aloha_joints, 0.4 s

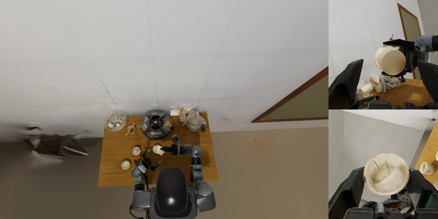R joints -46 2 -14 17 30 85 68, 252 57 205, 3 98 17, 19 17 -97, 52. L joints -2 11 1 14 -35 -53 -70, 221 88 197, 52 -71 47, -70 -67 -25, 81. Camera 63 34 1166, 42 0 -91, -1 -100 -1
[-0.043, 0.200, 0.020, 0.249, -0.612, -0.928, -1.228, 0.99, -0.801, 0.033, -0.246, 0.304, 0.530, 1.481, 1.179, 0.63]

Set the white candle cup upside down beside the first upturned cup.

[-0.142, 0.082, 0.019, 0.331, -0.454, -0.988, -1.124, 1.00, -0.802, 0.033, -0.246, 0.304, 0.530, 1.481, 1.179, 0.33]
